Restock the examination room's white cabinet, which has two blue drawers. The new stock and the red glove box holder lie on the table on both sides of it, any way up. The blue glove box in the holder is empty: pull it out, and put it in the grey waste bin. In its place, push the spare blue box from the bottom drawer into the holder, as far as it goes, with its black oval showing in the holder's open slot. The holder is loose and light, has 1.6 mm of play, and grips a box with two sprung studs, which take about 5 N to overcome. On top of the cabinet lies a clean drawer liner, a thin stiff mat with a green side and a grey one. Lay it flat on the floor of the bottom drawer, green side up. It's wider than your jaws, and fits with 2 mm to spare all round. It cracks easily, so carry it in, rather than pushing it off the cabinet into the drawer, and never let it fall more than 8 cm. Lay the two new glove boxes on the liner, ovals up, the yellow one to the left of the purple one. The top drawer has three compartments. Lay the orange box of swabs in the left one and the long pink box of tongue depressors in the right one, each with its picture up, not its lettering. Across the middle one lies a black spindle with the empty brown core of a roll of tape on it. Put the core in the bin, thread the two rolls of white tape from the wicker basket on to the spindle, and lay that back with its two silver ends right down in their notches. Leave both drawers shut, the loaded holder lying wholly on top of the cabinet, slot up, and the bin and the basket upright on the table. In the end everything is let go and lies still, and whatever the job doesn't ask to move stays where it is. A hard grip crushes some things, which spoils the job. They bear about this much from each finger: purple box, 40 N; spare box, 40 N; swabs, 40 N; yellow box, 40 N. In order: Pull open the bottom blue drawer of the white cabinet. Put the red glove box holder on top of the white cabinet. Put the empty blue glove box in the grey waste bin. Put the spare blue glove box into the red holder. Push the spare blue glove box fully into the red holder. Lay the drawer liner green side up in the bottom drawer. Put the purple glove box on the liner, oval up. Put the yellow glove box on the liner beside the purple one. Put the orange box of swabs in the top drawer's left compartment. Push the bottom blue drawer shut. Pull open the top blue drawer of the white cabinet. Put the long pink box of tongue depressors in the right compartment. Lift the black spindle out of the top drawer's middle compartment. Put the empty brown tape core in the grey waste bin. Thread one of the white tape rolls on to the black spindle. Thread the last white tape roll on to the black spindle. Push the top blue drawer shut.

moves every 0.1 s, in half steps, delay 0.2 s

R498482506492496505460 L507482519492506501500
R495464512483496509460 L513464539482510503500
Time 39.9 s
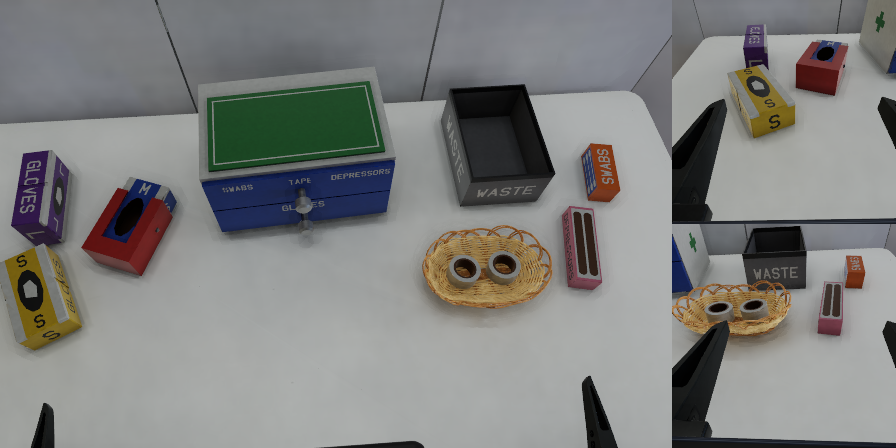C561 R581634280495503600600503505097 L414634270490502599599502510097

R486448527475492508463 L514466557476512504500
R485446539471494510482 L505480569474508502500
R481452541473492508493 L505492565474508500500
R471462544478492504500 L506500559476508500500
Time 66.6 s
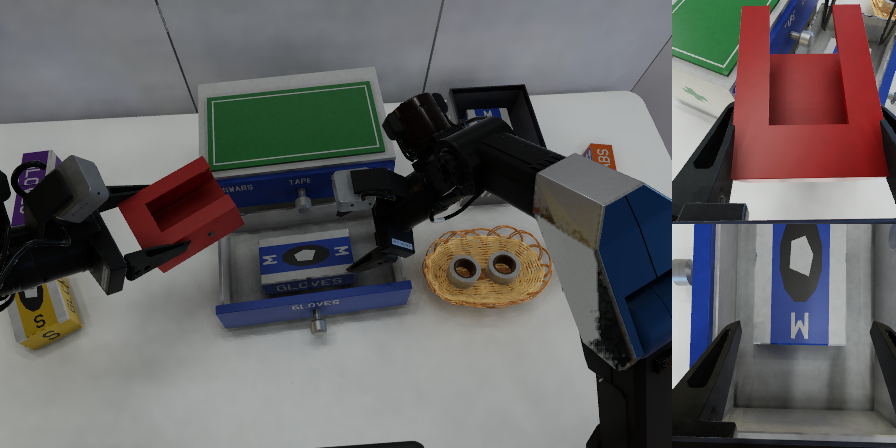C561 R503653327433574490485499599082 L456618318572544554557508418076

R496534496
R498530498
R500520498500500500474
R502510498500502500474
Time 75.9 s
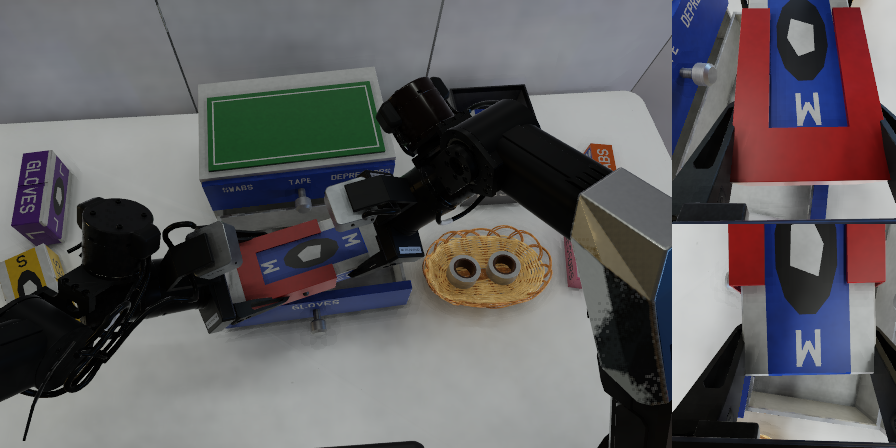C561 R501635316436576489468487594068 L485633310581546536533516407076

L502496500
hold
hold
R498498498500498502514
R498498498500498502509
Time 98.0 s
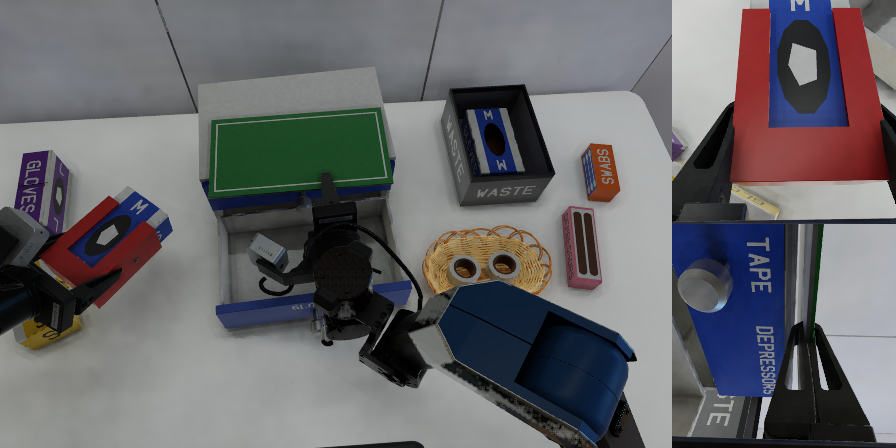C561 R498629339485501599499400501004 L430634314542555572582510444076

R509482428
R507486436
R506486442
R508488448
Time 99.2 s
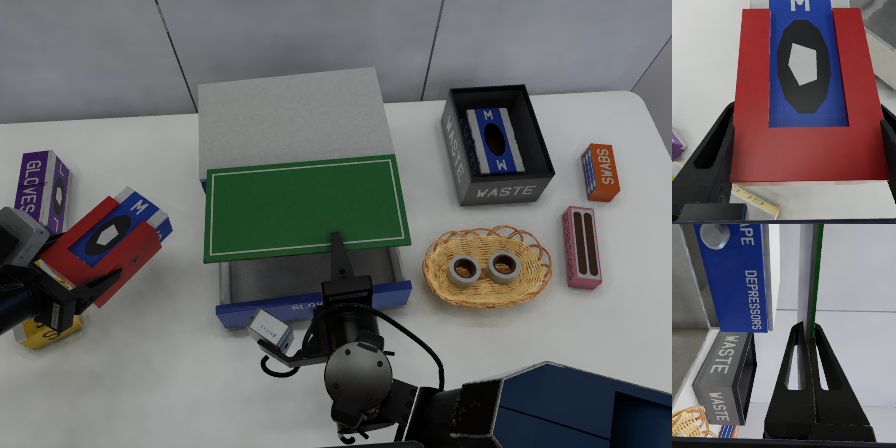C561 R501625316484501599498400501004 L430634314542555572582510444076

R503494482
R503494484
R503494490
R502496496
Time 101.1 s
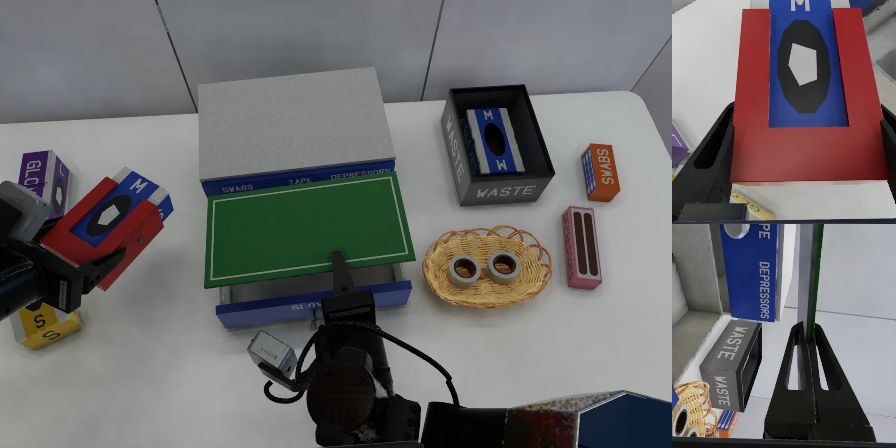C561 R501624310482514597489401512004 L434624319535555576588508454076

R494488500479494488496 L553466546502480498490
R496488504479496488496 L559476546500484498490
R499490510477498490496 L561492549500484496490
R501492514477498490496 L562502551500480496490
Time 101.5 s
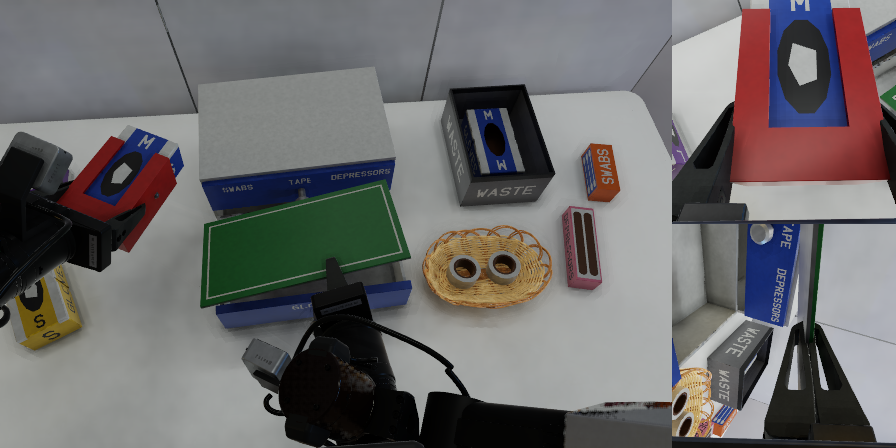C561 R500624308479531593478406527004 L441616327524553581594507467076

R503492518479498492496 L561508549500480498490
R503494518477500492496 L562510551500482498490
R502498520475500490496 L562510553500480498490
R501498520477500490496 L559512548500480498490
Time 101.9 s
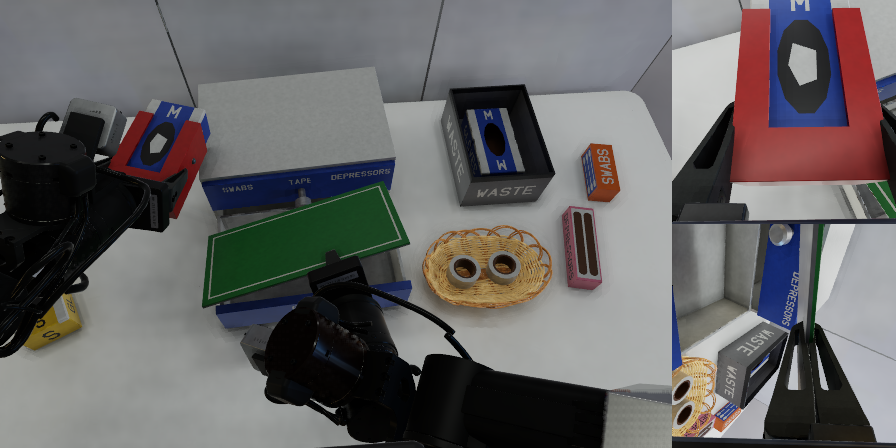C561 R501623311480548585472414542004 L451616336511552585599504484076

R501504520479500492496 L561514549498480498490
R501510520479500492496 L560514553498478498490
R503512518481500493496 L560512551500480498490
R501530518488502495496 L558518550500482498490
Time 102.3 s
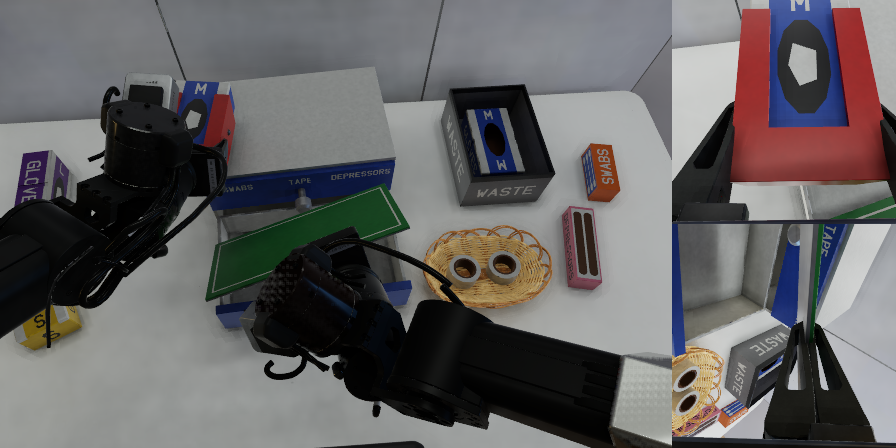C561 R501623313482562576466424555004 L461616346498551586600501501076

R499546516494500498496 L558522554498480500490
R499542510 L539520537498488500490
R503538508 L530528528
R499536508 L520528526
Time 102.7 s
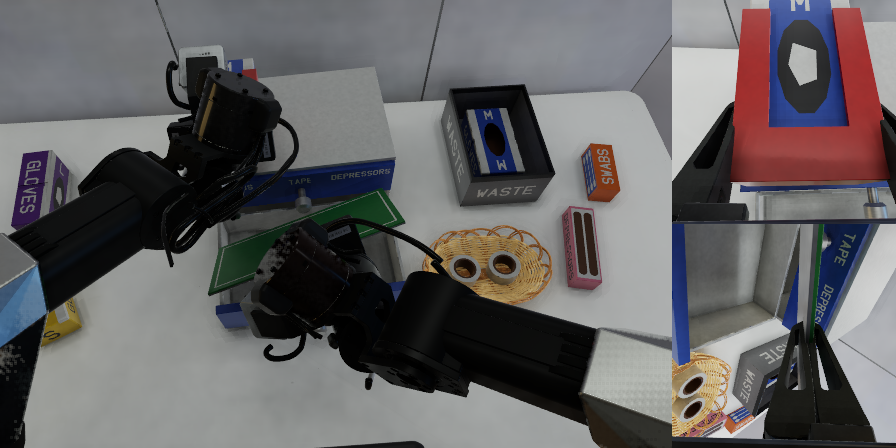C561 R501630316484567573465427559004 L471619355489552585599500513076

R501538508 L514524521
R501542508 L507524511
R501542510498502498496 L502514502500498500521
R501540508498504500496 L500504500500498500521
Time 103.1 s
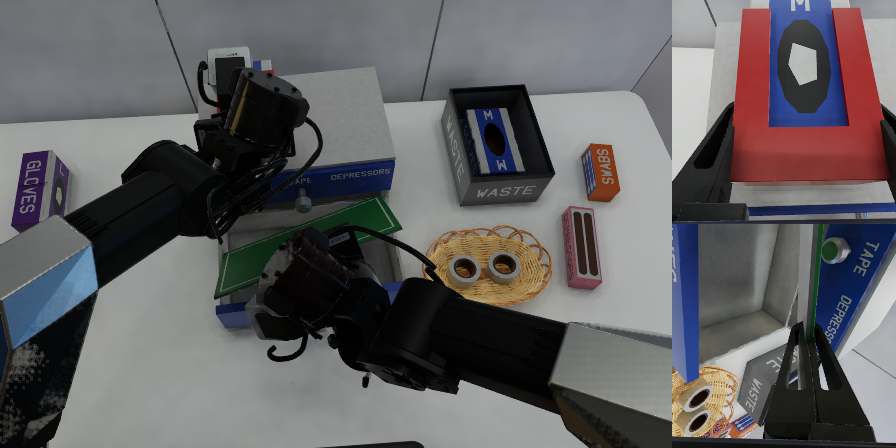C561 R500636318483566573466427559004 L473624358488552585599500513079

R501538508499508508496 L495484482500500502514
R502536506501514514496 L489468463
R504536506501516518496 L477452452500500500475
R502536506501516518496 L466450449498500498475
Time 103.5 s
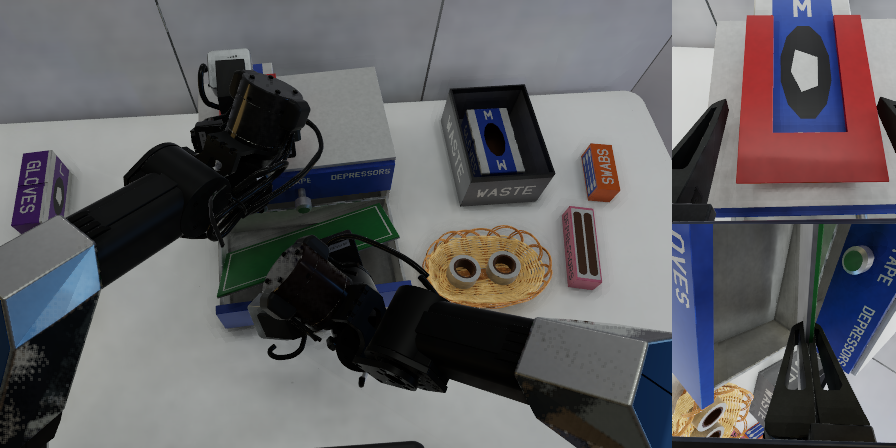C561 R500642319483565574477424561004 L472620355488551585599500514090

R502524504501508510496 L472468466498500500487
R500518504502504504496 L460478475496500500500
R502518504502506506496 L440488477492500499500
R502518504501508508496 L426488476490498501500
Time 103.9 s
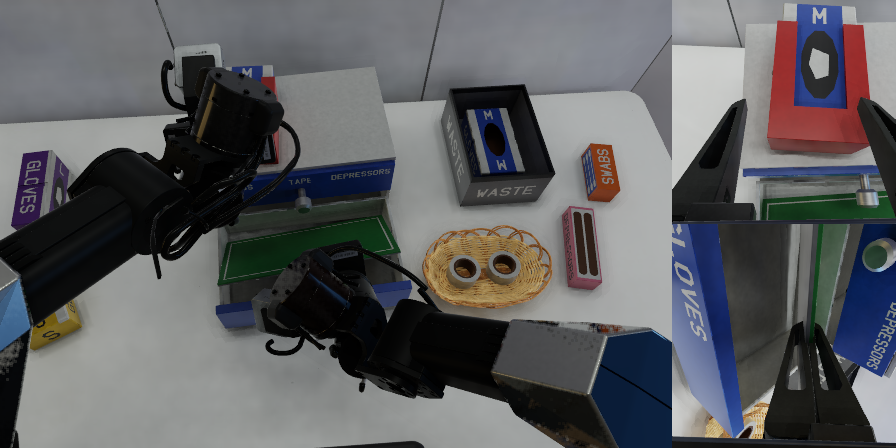C561 R501646320483562576487422561004 L466614349490553584599499513071

R500520506504504504496 L423492478492498499500
R499520508508502501496 L423506482490498499500
R502518506506500498496 L437512487490496499500
R502520504506500498496 L439518489490496499500
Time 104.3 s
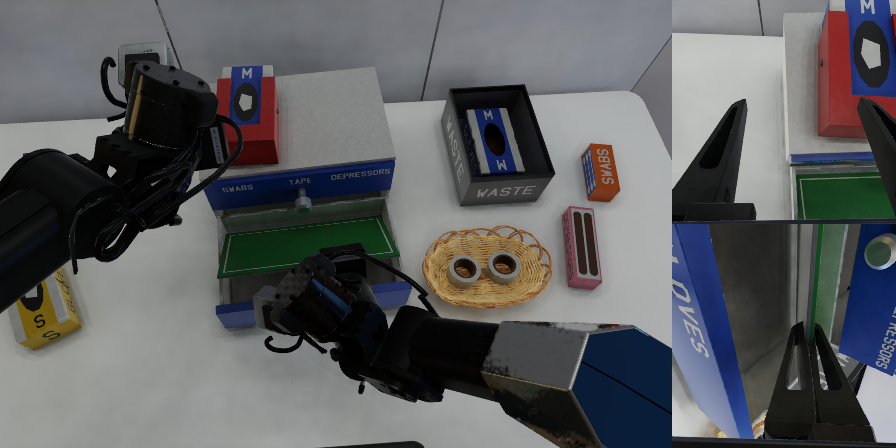C561 R500648321483559579493419559004 L454613346490558581599499513071

R502520506508500499496 L433528487486500501500
R500516504 L447522490490498501500
R502510502 L446520492492496499500
R502506502 L447528490488500499500
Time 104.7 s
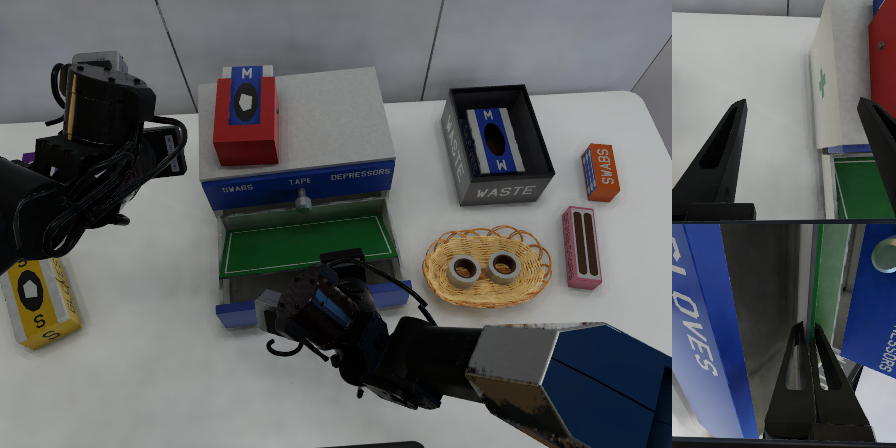C561 R500651322482555581492417555004 L443617344489563577599499514071

R502504502 L452524492490496501500
R500504502500500500514 L460520493492496499500
R500504502500500500512 L465524491492500499500
R502502500500500498508 L458524493492498501500
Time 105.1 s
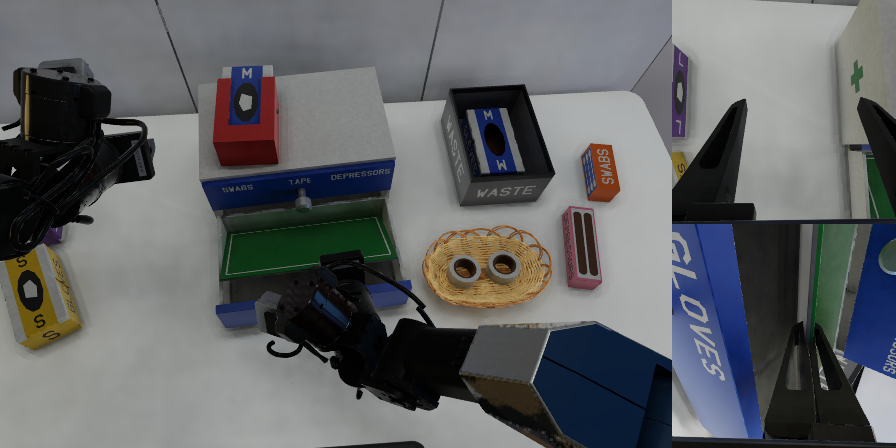C561 R500651322482555581493417555010 L435621343491568573599499514071

R502504500 L472516494494498502500
R502502496 L478512494
R502500494 L480512495494500500500
R502498494 L480514495494498500500
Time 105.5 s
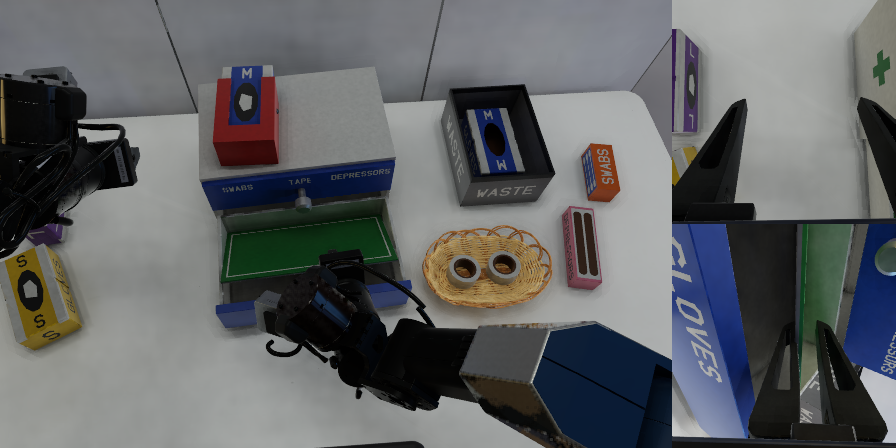C561 R500651322483555582492417555014 L430624343490570571599499514071

R502498496 L482514495
R500494494 L484514497494500502500
R500494494 L484512495494500500500
R500494494 L484512495
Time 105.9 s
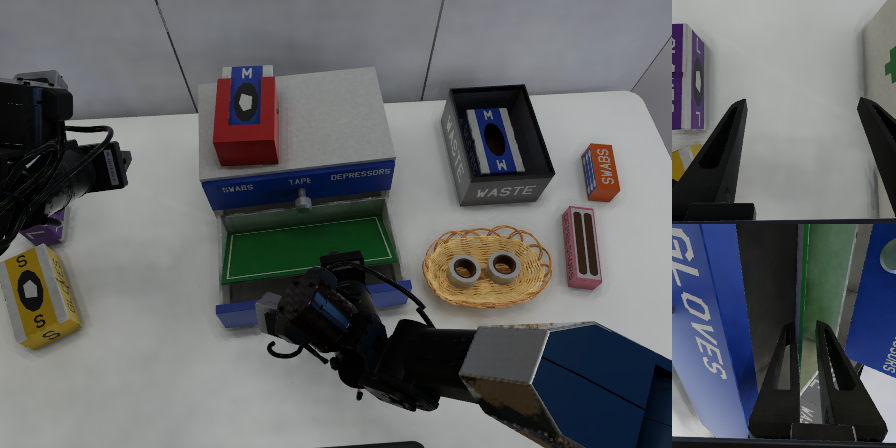C561 R501651321483556581491417555014 L427625342490571570599500515071

R500494496 L488510497
R500496498 L494508498
L498506498
L498506496
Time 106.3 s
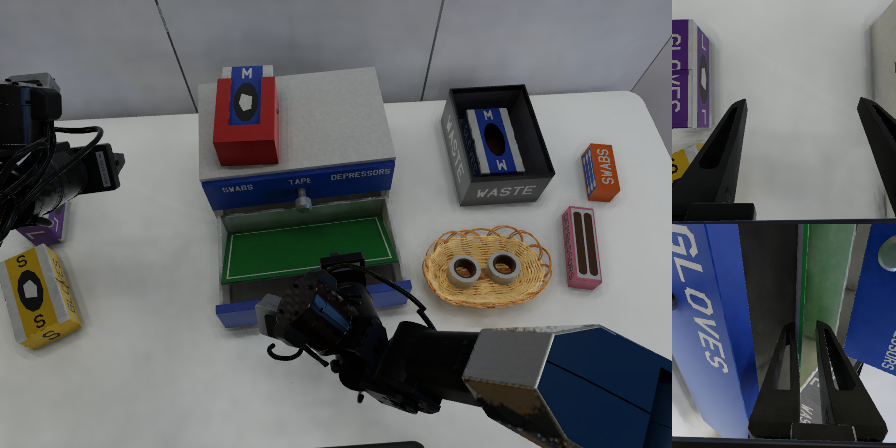C561 R501651321483555582492417555014 L425626342490572569599499515071

L498506496
L498506498
L498504498
L498504498
hold
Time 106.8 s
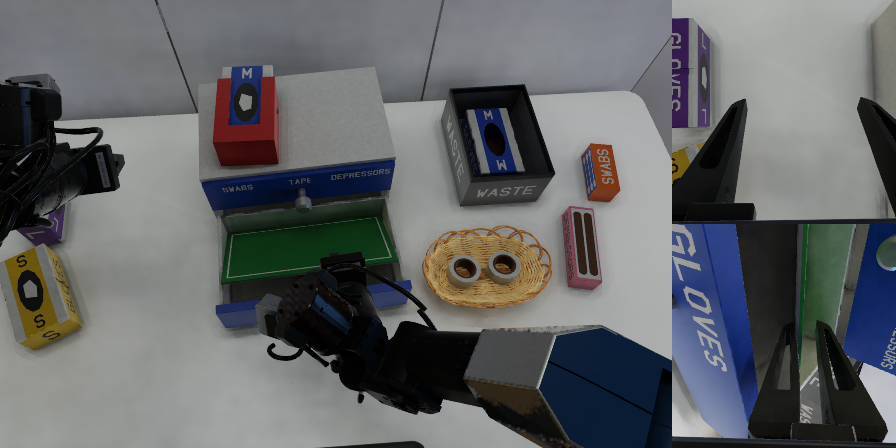C561 R501650321483555582492417555014 L425626342490572569599499515071

hold
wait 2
R503496492 L482510499494500500500
R503492486 L462518495492500499500
R504482474 L450524494490498499500
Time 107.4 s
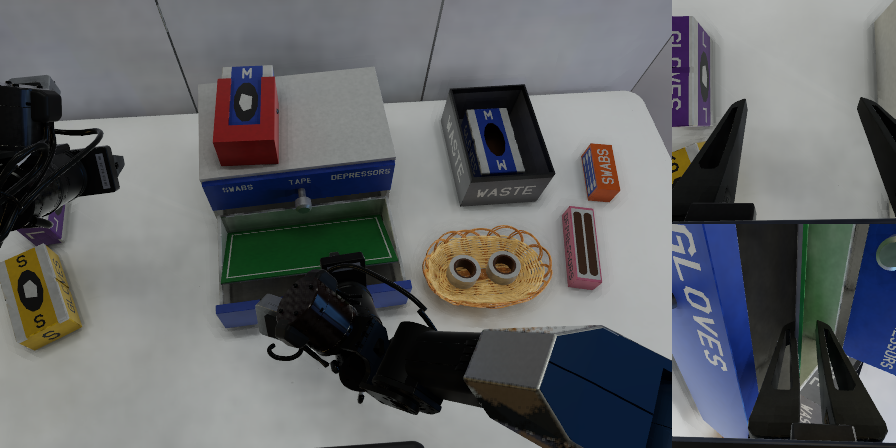C561 R501650320483555582492417555014 L423627341491574567599500514071

R507476464 L452524494490496499500
R519464461500504504540 L456524497492496499500
R531458464499506508540 L460524495492498499500
R547458487501512512530 L466520495492498499500
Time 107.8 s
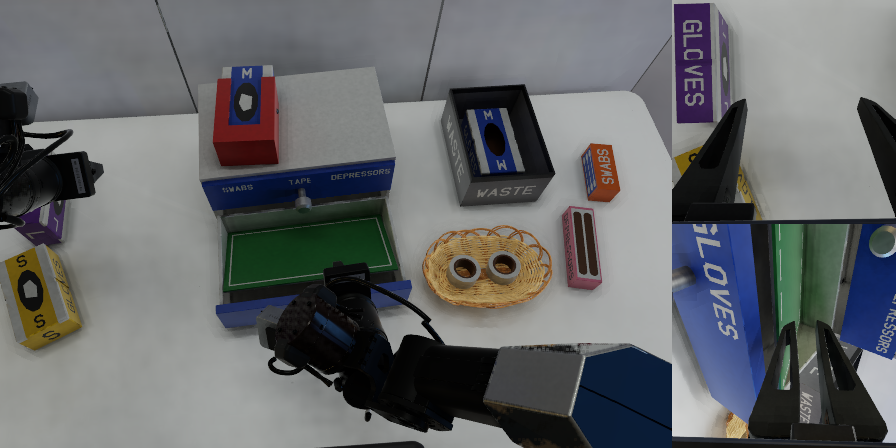C561 R503646314484555582494417555029 L415631341491577563599500515071

R560462508501518514511 L470516498494498500500
R561470517499518514500 L474514498494500500500
R564476523499520516500 L474514498
R568480523499522518500 L474514496494498498500
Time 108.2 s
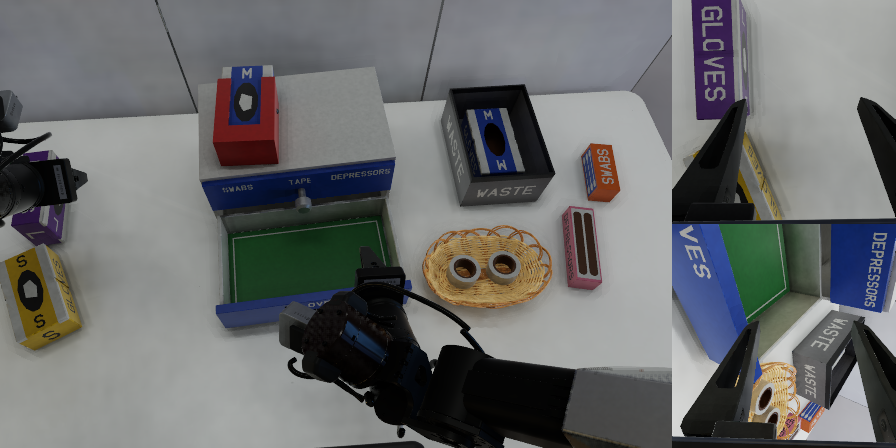C561 R514637314487553584510417555058 L409635340491580560599501515071

R561484521497518514500 L478512498
R562492525497518516500 L478514498496498500500
R568502529497522520500 L480512499496500500500
R558506524497518516500 L484508501
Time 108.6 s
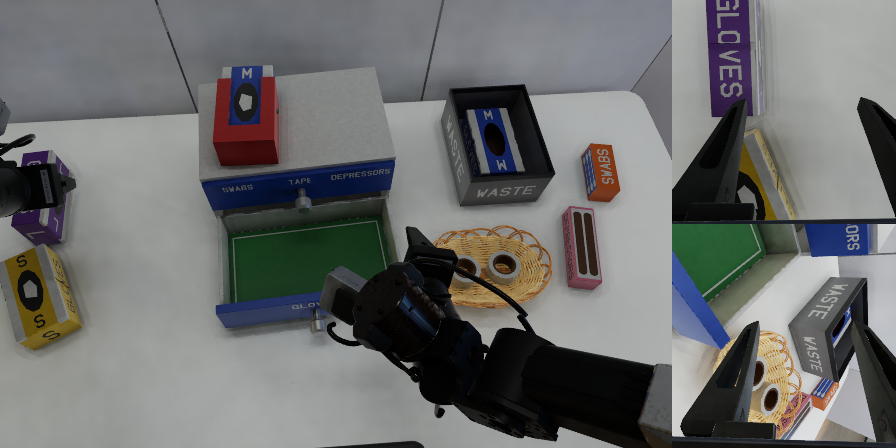C561 R524634318492553584525419554058 L405637339491581558599500515071

R556508526495518518500 L482510501496498500500
R562514531494520522500 L480512499
R556512526497518516500 L482508499496498500500
R556514526497518516500 L482508499
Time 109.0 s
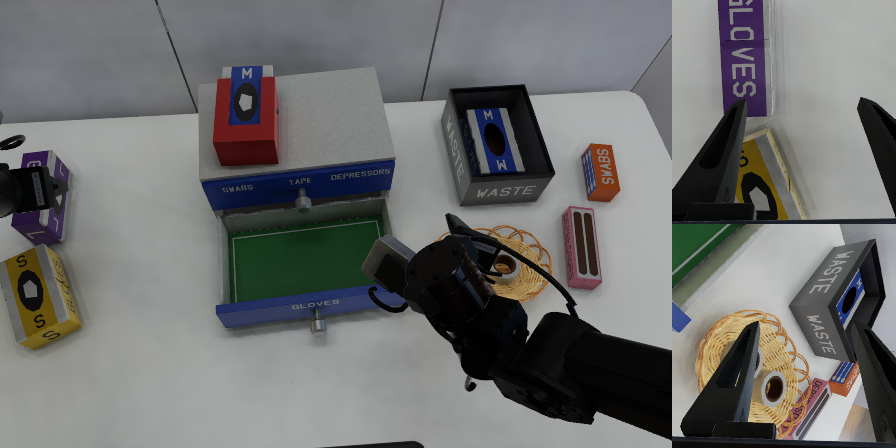C561 R536635323495555583543426551058 L401638339491583556599500515071

R562516531497520520500 L482510499496500500500
R558514526495518516500 L482510499
R558514526495518518500 L484510499496500500500
R562514531496522522500 L484508501496500500500
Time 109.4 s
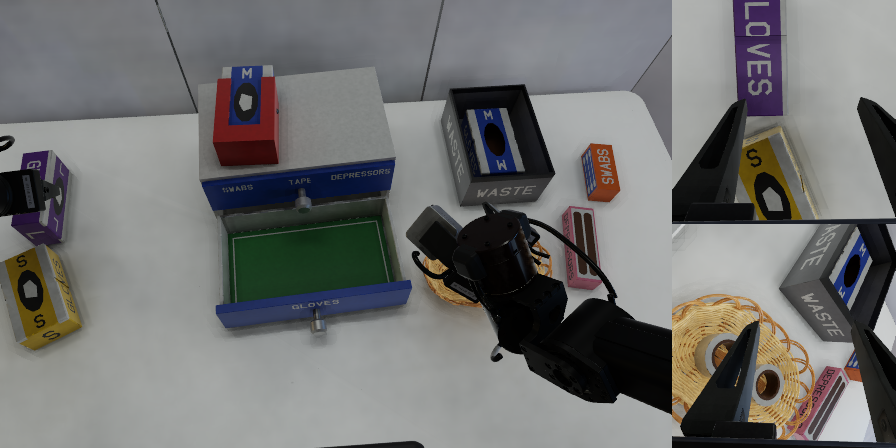C561 R548638329499557582559434547058 L398640338491584553599501515071

R558514526497520516500 L486506501
R556516526495518516500 L486508501496498498500
R562520531495520520500 L486508499
R556518526495518516500 L488508499
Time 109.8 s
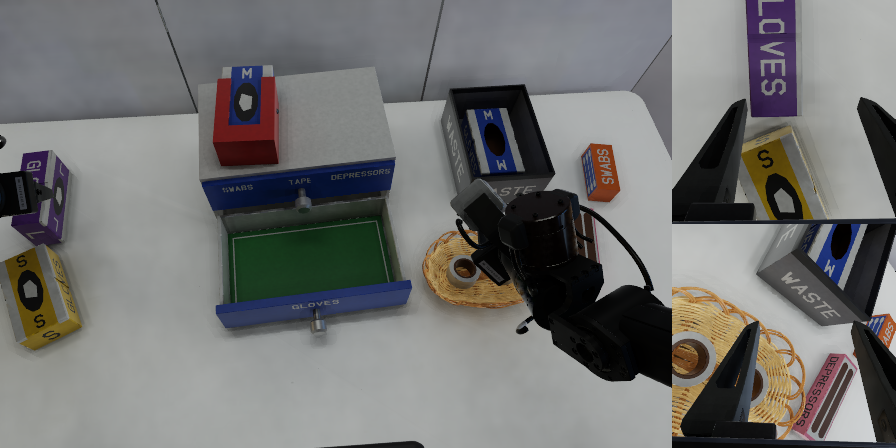C561 R558640335501558581573444539058 L395642338492585551599500516071

R558520524495518516500 L488508499498500500500
R562518531495520520500 L486506499
R558518526495520516500 L486506501496500500500
R556518528495518518500 L494504502
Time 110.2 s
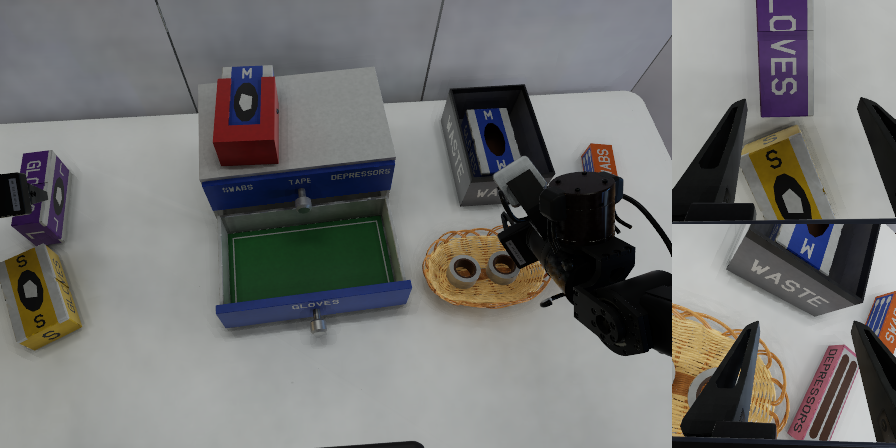C561 R568642339503561579583454532058 L393643338492586551599500516071

R562516531494520522500
R558514528497518516500
R556516528497518516500
R562518531494520522500
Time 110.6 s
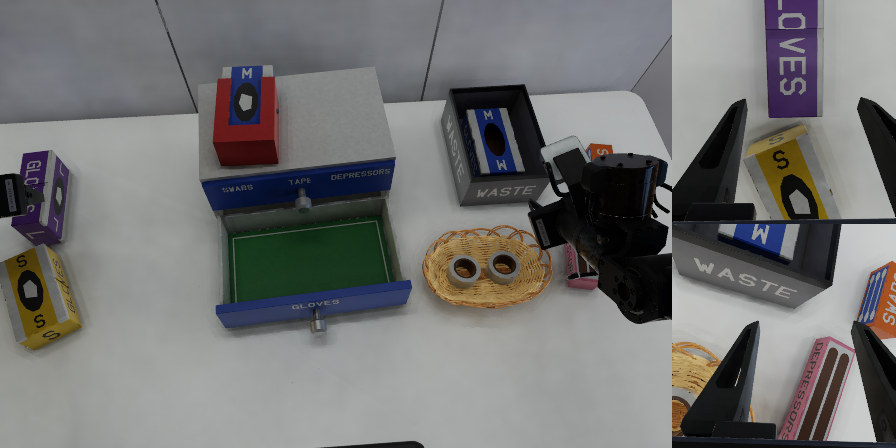C561 R579645344505563577591466522058 L392643338492587549599500516071

R556514528495518518500
R558516528495518518500
R560518531495520520500
R556518526495518516500
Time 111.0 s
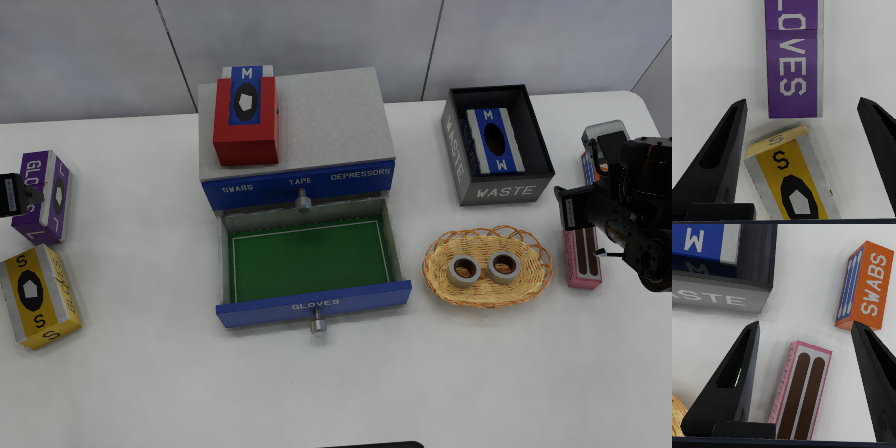C561 R590647351506566575598481509058 L392643338492587549599500516071

R547516522495514516500
R541512519497512514500
R539512519497512512500
R531512514497510510500
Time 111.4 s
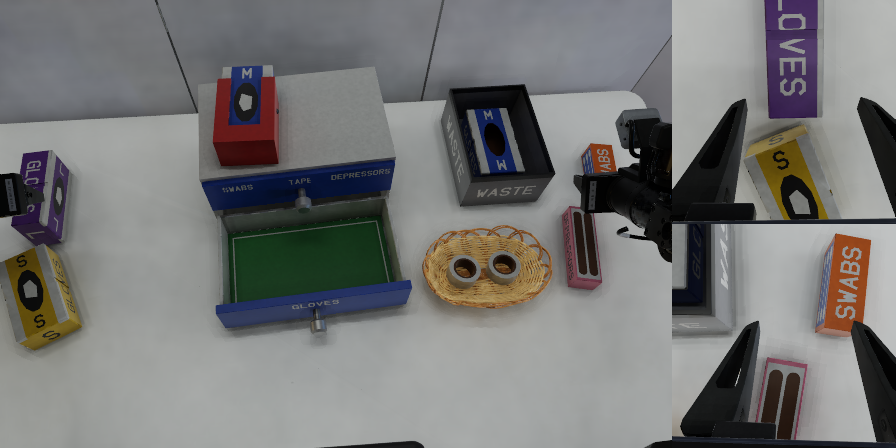C561 R598649355506568573600490500058 L392643338492587549599500516071

R525510512497506508500
R514506507498504506500
R512506507
R512506507500504504500
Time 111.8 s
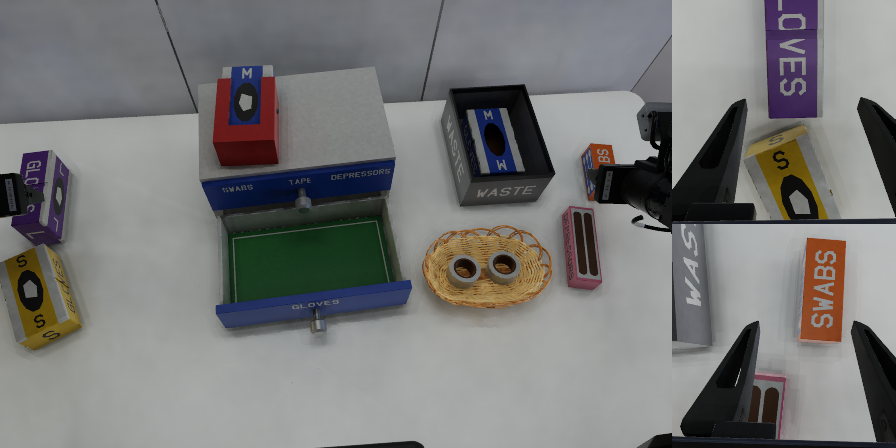C561 R603650357507570571600496495058 L392643338492587549599500516071

R516508507498504506500
R516508507498504506500
R515508509498504506500
R512508507
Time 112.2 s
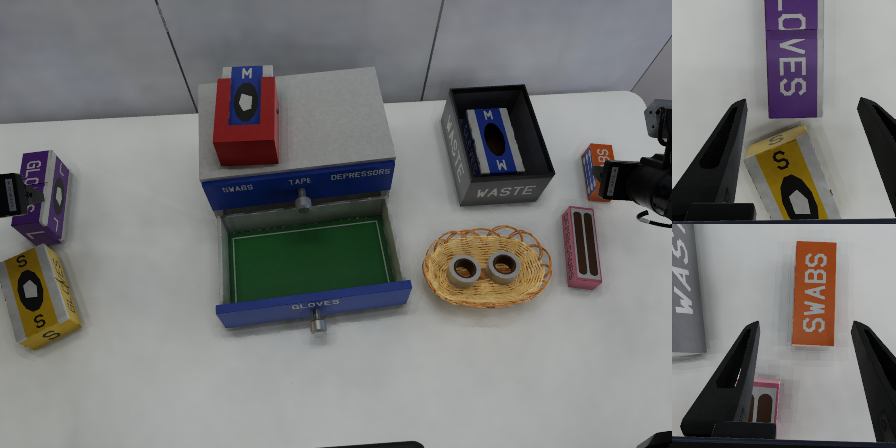C561 R605650358507570571600498492058 L392643338492587549599500516071

R506506502
R502506500
R502504500
R500504500
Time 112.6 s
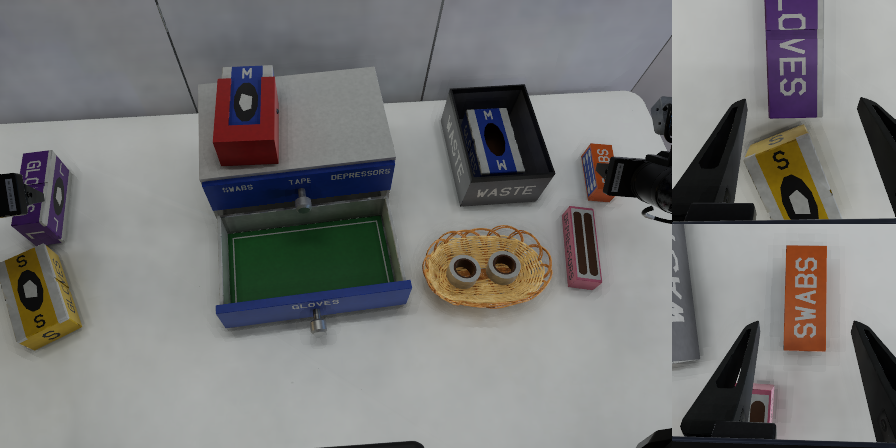C561 R607651359506571571600500491058 L392643338492587549599500516071

R500504500
R500504500
hold
hold
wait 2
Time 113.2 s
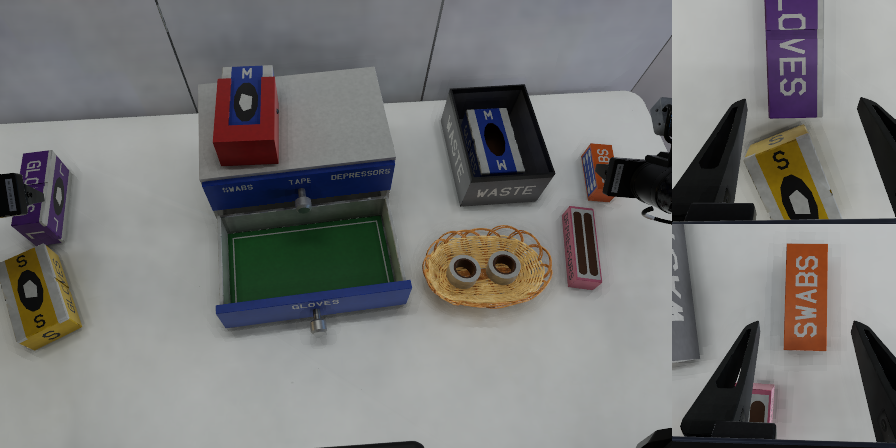C561 R607651359506571570600500491058 L392643338492587549599500516071

R479488484496500506535 L498528502
R458476471493498510535 L498556502
R446460466493496510520 L498562498498498500500
R440456465493496510500 L498550498
R439460463493496510500 L500538500
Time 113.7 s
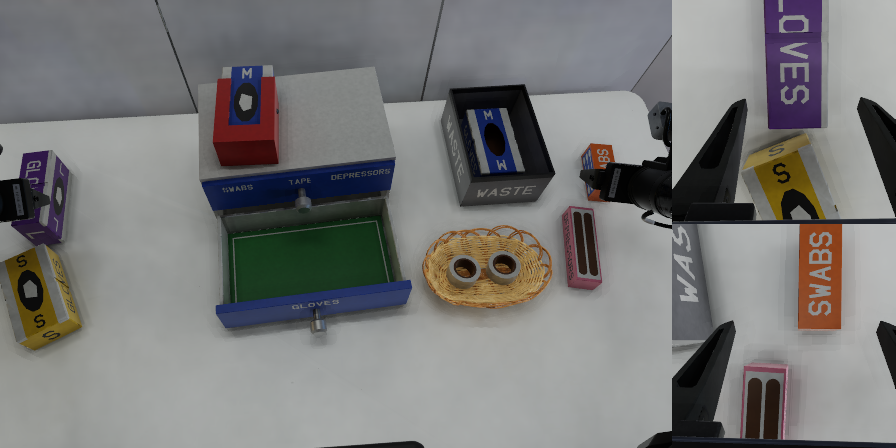C561 R601649354502575566599505491092 L392650339492586550599501516071

R459472479496496506500 L500524500
R455476481498496504500 L500522500
R444478476497498508500 L498520502
R430474471497494508500 L498524500
